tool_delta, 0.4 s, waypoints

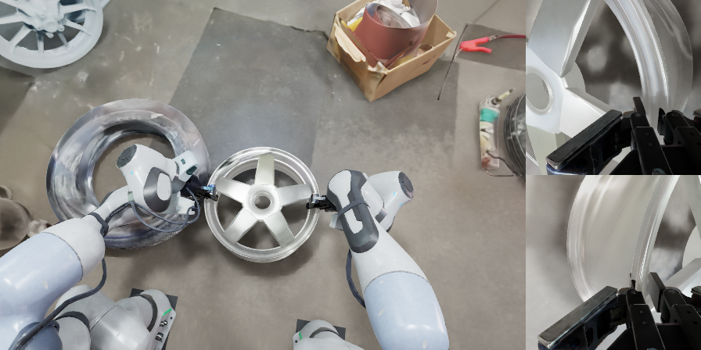R 162 987 213, -54 84 3, -84 -54 10, 15. L -167 983 242, 48 87 -10, -87 49 9, 15. Camera 1161, 0 95 31, 100 0 0

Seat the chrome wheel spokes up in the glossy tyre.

R500529459498497498485 L499472460504496500485
